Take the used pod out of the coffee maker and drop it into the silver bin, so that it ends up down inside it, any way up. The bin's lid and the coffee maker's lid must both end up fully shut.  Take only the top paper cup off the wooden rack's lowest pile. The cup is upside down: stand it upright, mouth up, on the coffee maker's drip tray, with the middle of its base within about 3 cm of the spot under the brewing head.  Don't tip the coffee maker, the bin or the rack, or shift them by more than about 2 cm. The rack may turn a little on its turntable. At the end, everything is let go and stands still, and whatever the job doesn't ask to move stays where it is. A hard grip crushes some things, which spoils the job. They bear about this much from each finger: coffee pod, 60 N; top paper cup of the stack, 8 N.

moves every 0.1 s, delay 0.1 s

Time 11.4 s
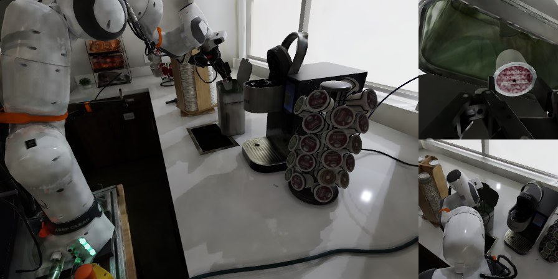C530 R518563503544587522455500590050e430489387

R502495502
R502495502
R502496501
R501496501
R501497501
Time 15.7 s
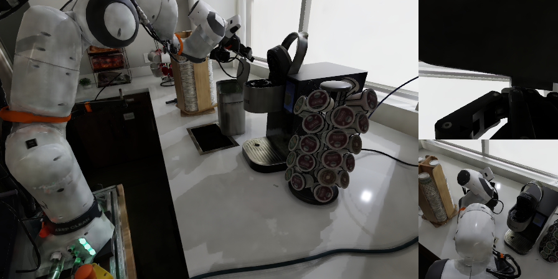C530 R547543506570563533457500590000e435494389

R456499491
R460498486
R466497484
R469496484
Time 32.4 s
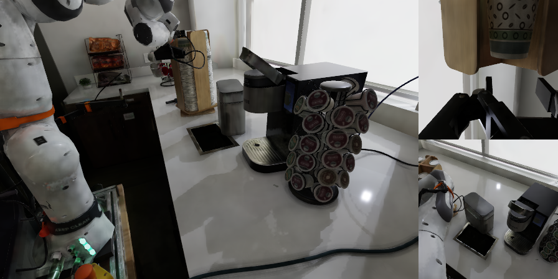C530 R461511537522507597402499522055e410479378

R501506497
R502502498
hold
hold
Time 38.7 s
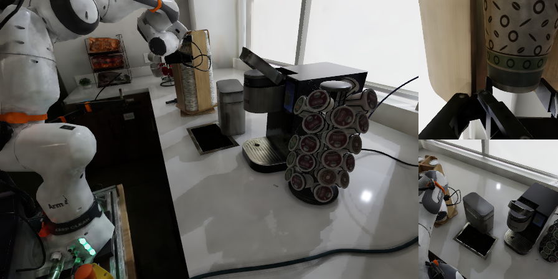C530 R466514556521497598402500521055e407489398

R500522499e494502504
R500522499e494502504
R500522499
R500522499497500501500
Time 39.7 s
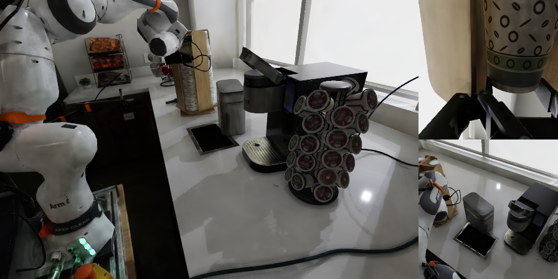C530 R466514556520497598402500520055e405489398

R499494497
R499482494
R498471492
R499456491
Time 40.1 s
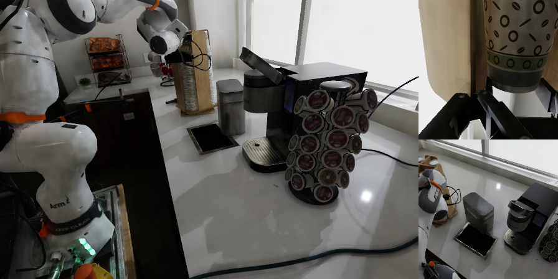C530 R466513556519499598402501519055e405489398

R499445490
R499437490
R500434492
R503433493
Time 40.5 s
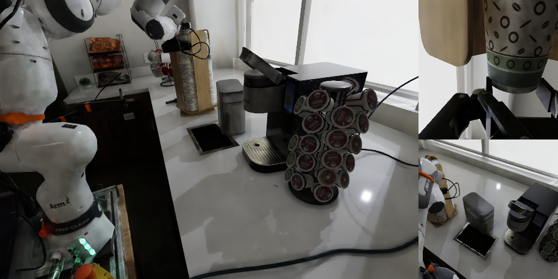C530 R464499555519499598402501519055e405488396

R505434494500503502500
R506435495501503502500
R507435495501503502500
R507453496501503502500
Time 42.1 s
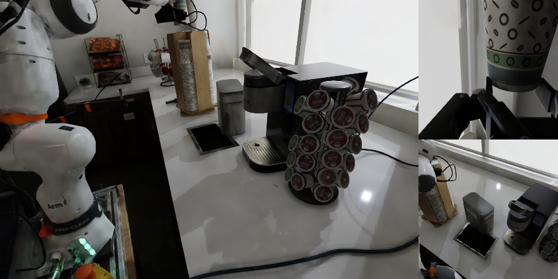C530 R465471553521500598402499521055e406487396

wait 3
R495501476499497505500
R490502453498495511500
R487506432498493516500
R481510416498491520500
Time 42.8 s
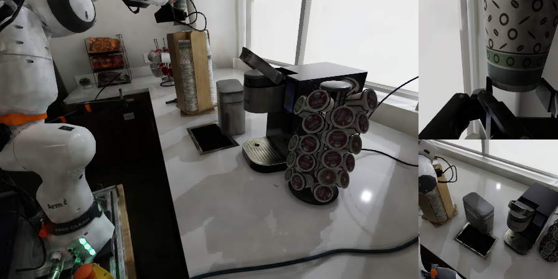C530 R466471550521501598402495521055e405485392

R481523411500491525500
R482538411501492529500
R488557415503494534500
R495568420505496536500
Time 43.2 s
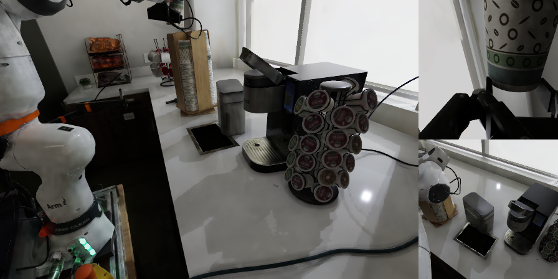C530 R466473530518504598405473518055e404477373

R500575423507497538500
R503575425508499538500
R504573426509500538500
R503570427510501539500
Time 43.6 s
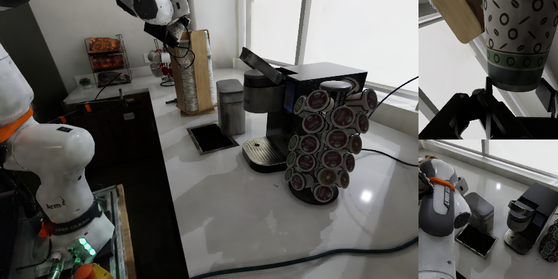C530 R470494512517506598422440517055e404474356

R503568427511501539500
R503567428512502540500
R503566429513502540500e494505450
R502565430513503541500e495505454
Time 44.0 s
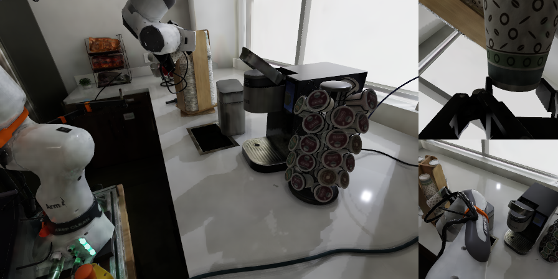C530 R476515494519506598450415515055e404474345

R503565431513503541500
R503564432513504541500
R503563433513504541500
R503562434513504541500
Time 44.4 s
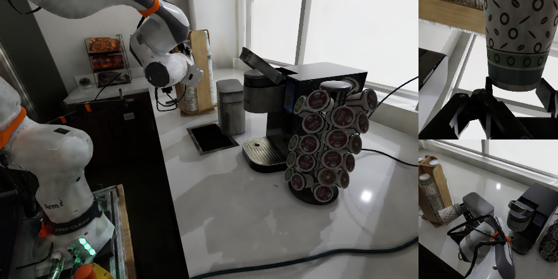C530 R482536476523506597487401509055e404475338

R503560435514504540500
R504559436515505540500
R506557436516507539500
R509557437517508539500
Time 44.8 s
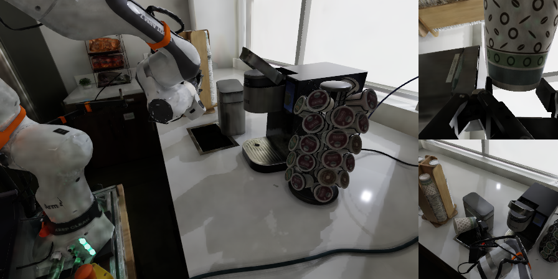C530 R489554458527506596525403499055e407475334

R512557438518509539500
R515557439518510539500
R518557439518511539500
R520558440518512539500
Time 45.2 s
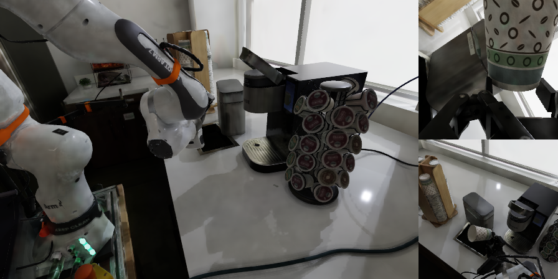C530 R496571438537503593557420480055e411476338

R522558440518512539500
R523560440517512539500
R525562439516513539500
R528564438515514539500e550536591
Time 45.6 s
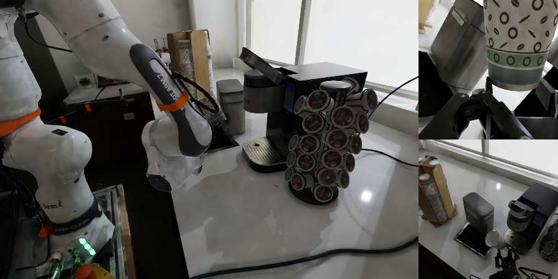C530 R505586420547504588578452461055e419477356

R530561443514514536500e552541572
R532556449514514534500
R533540474512511526500
R534526496510509518500
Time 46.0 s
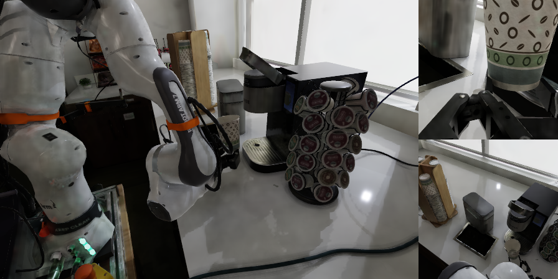C530 R513603403555513583583486447055e432486377

R534511521508506510500
R534503536506504505500
R534500541504503502500
R534498542503503501500e501507511
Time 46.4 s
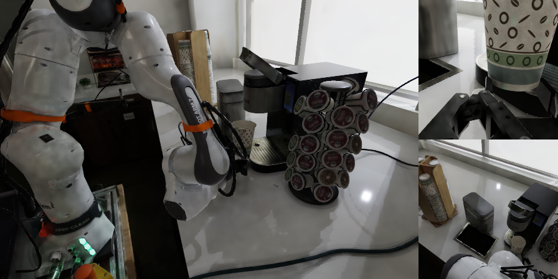C530 R523608409556515582583498444055e438493384

R534498541503504501500e502507510
R535498540503504501500
R533498533503505501500
R531500528502505501500
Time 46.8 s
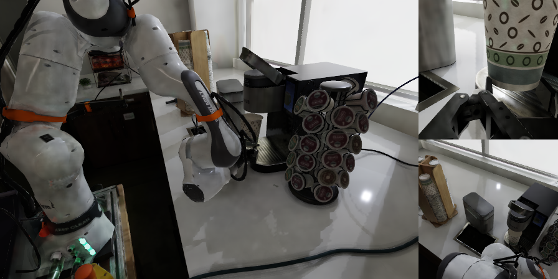C530 R532609424555514582583498444055e438495388

R525503518502505501500
R519505511502504501500e508508503
R512503503502504501500e507504499
R509501497503505501500
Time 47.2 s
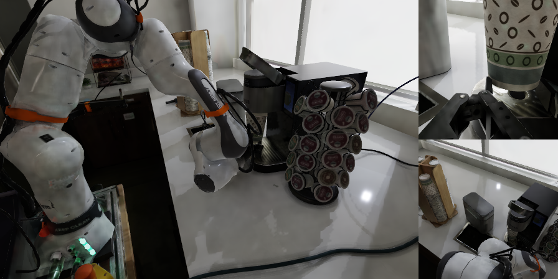C530 R538610432555515582583499445055e439498391

R507497493503505500500
R505496492502505500500
R504496493502505500500
R503496493502505500500
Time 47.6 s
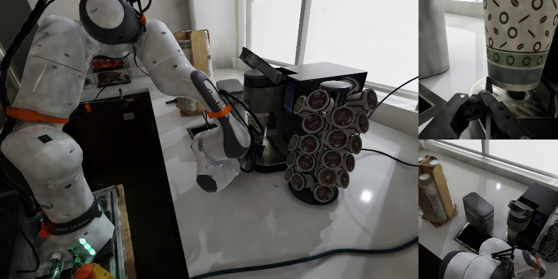C530 R539611432555514582583499444055e440499391

R502497494502504500500
R499497495501503500500
R497498497
R496498498
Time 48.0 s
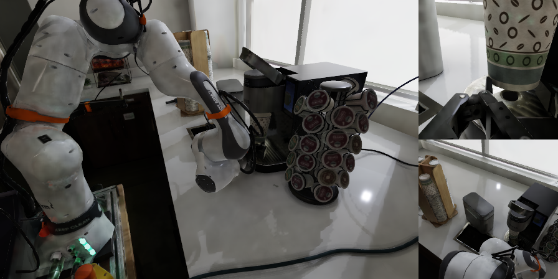C530 R541610431558513580581500441055e441499391

R496499499
R495499499
R495499499
R496499499
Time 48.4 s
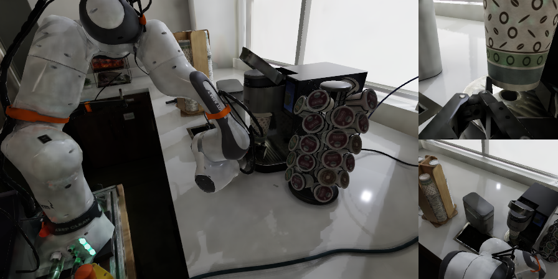C530 R541610431559513580581500441055e441499391

R496499499
R498498499
R499498500
hold
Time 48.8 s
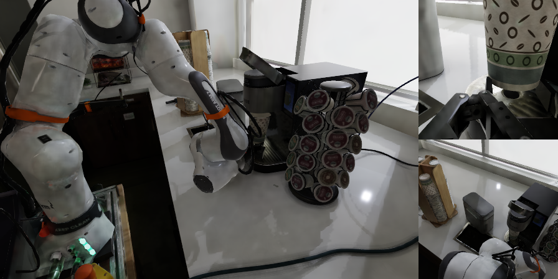C530 R540610431559513580580501441055e440499391

R501498500
R501498500
R501498500
R501498500500500500521
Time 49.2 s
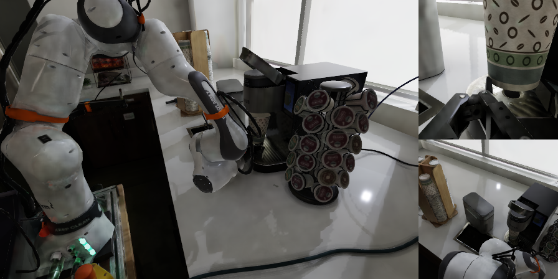C530 R540610431559513580581500441055e440498390

R501498500500500500521
R501499500500500500519
R501499500500500500509
hold
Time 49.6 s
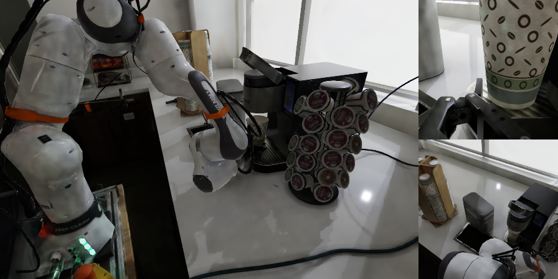C530 R540610431559513580580500441076e440498390

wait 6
R499496497
R497492495
R490488486
R482485479
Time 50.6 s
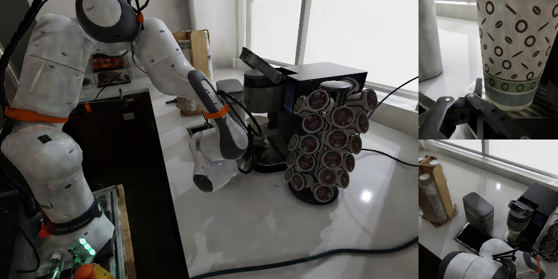C530 R540609430560513579580500440076e440497389

R474482472499498501500
R470481470498498502500
R470480473498498502500e482470464
R472482478498498502500e482472464
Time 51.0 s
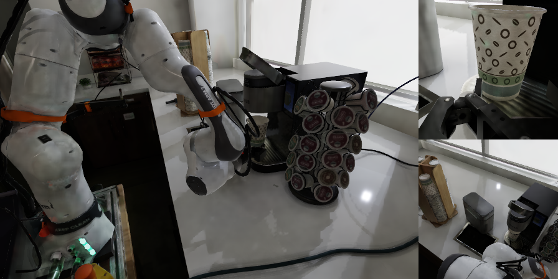C530 R536606421560515579580500440076e437492384

R475484483
R479486486
R483489488499498501500
R486491490
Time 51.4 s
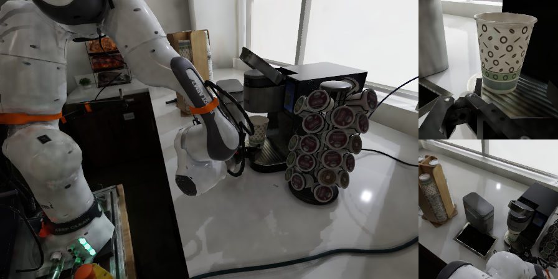C530 R531602416559517579580500440076e433486377

R488492492
R489493492499498501500
R489494492
R489494492
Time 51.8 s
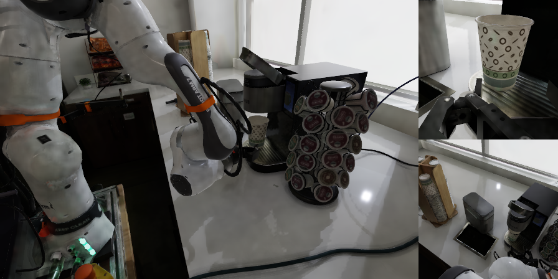C530 R528600413559519578580501440076e431484373

R491494495
R492495497
R494497499
R495498499
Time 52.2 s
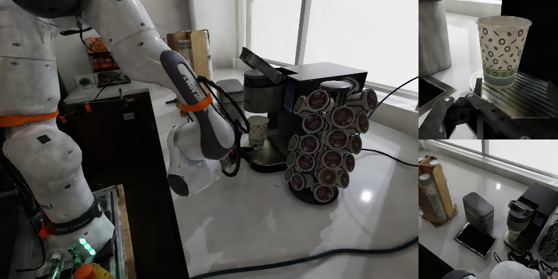C530 R527599412559519578580501439076e429483370

R496498499
R496499499
R497498499
R498498500
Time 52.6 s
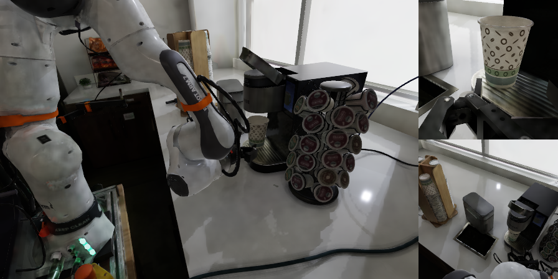C530 R526599411558520579580501440076e429482370

R499499500
hold
hold
hold
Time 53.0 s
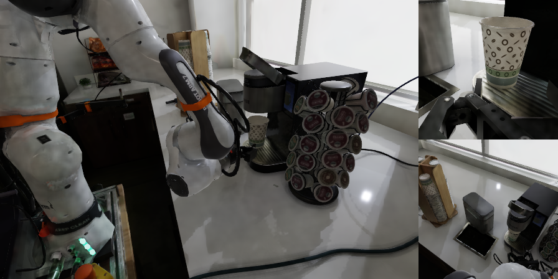C530 R526599411558519579581501441076e429482369

hold
hold
hold
hold
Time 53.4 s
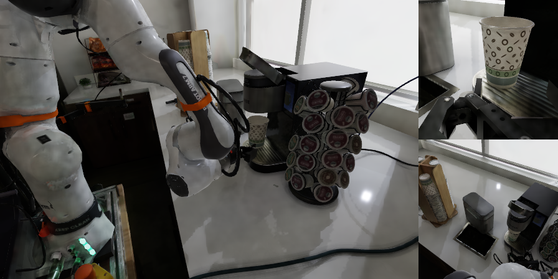C530 R526599411558519579581501441076e429482369

hold
hold
hold
hold
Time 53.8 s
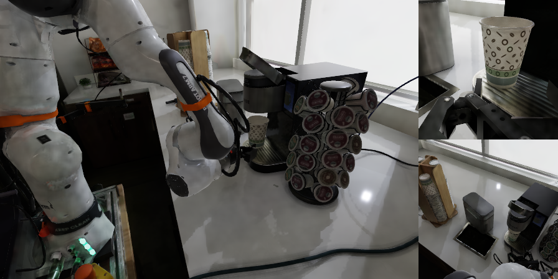C530 R526599411558519579581501441076e429482369

hold
hold
hold
hold
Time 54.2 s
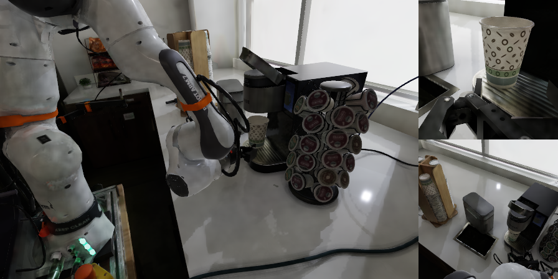C530 R526599411558519579581501441076e429482369

done
